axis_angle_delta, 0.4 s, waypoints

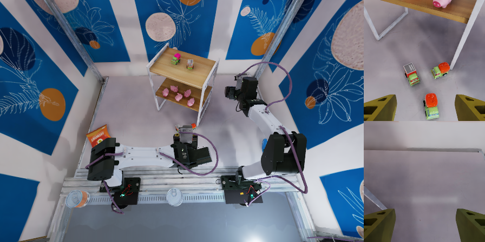R 456 -306 212, 86 1 -51, 1 -100 0, 57. L 197 -29 178, 88 -1 -48, -1 -100 2, 54. Camera -110 -12 850, 50 0 -87, -2 -100 -1

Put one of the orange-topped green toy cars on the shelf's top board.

right position: 0.0 0.0 0.0; gripper: 5.7
left position: -1.5 -2.4 -7.6; rotation: 0.00 -0.46 0.89 6.0; gripper: 5.4
